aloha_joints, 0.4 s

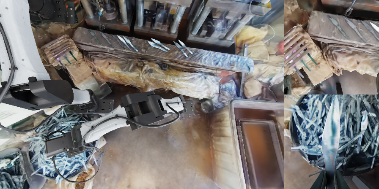R joints 110 131 101 -26 -1 0, -199 303 554, -21 51 -84, 93 36 -2, 11. L joints 13 76 99 -83 5 11, 273 278 831, 50 2 -87, 1 -100 -1, 98. Camera -136 -4 1216, 29 -5 -96, 0 -100 5
[0.235, 1.327, 1.727, -1.457, 0.094, 0.196, 1.00, 1.922, 2.294, 1.755, -0.454, -0.024, -0.001, 0.12]

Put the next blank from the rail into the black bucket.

[0.235, 1.327, 1.727, -1.457, 0.094, 0.196, 1.00, 1.906, 2.750, 2.165, -0.308, 0.034, 0.028, 0.00]
